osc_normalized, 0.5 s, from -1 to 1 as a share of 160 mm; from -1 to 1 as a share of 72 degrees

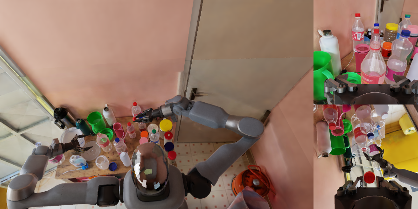R 392 79 453, 6 90 -43, -96 17 23, 29. L 386 426 215, 41 -76 -51, -87 -49 2, 101. Camera -157 -23 1407, 56 -3 -83, -9 -100 -2

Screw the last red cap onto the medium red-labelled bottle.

[-0.002, -0.004, 0.013, -0.024, -0.051, -0.005, 0.77, -0.015, -0.027, -0.084, 0.001, -0.019, -0.005, -0.96]
